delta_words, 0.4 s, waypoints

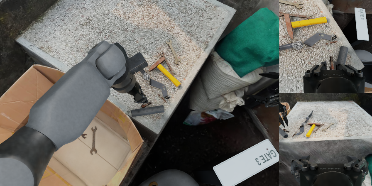R 409 644 293, -65 58 49, 61 1 80, 102. L 25 716 261, 37 93 1, 43 -16 -89, 22. Camera 993, 0 93 37, 100 0 0

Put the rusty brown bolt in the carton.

L right 11 down 24 near 3 ccw 1 tipright 1 close 3
